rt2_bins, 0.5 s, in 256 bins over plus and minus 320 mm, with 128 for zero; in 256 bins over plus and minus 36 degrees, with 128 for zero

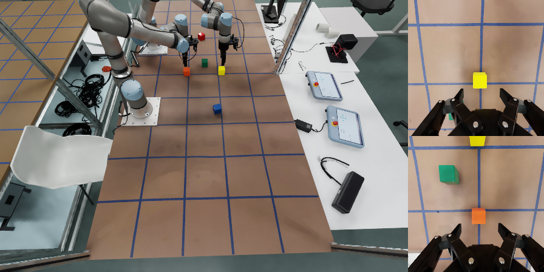R 304 2 109, 0 0 -100, 0 -100 0, 88. L 579 3 109, 0 0 -100, 0 -100 0, 88. Camera 427 -1143 1013, 0 49 -87, 100 -2 -1

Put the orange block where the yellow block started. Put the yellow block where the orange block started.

0 128 129 105 128 128 128 1 128 128 105 128 128 128 0
